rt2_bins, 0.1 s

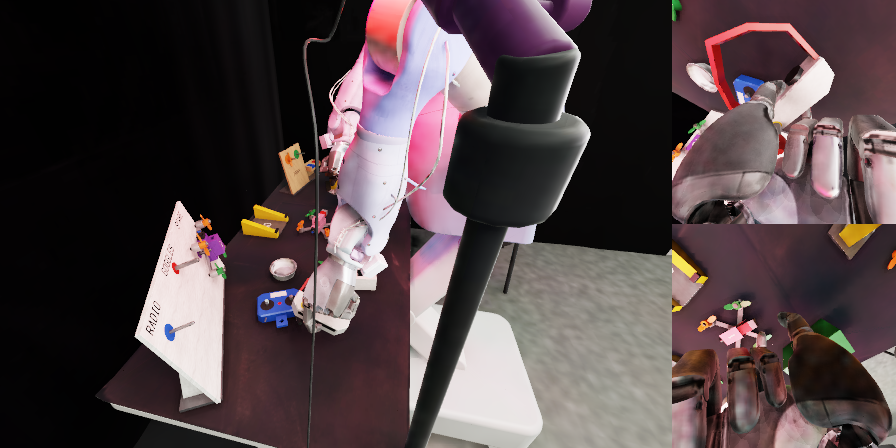R 393 -136 118, 47 -14 -87, 7 -98 19, 34, tips -53 -67 200, -49 -109 200, -28 -75 101, -8 -76 93, 11 -84 84. L 319 404 79, -3 -18 -98, 21 96 -18, 40, tips -50 71 196, -50 122 196, -28 79 96, -7 80 91, 13 87 82. Camera 236 816 597, 12 -82 -55, -99 -15 0

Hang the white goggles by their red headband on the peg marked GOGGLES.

0 125 131 128 129 130 129 157 128 128 128 128 128 128 128 128 128 128 128 128 128 128 128 132 128 129 123 125 136 173 128 128 128 128 128 128 128 128 128 128 128 128 128 128 128
